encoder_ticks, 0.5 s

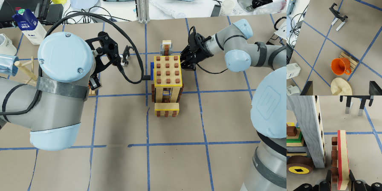R joints 81 -53 93 -124 -46 -101, 673 -153 59, 2 71 -70, 100 -2 0, 27. L joints -108 -85 -111 -48 111 48, 506 176 320, 50 22 -83, -72 -42 -55, 87. Camera 177 -20 802, 42 4 -91, -2 -100 -5
2969,1446,3104,642,1529,900,27,825,1080,788,1507,3311,2598,87

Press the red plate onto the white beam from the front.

2969,1446,3104,642,1529,900,0,558,1070,658,1774,3410,2296,87
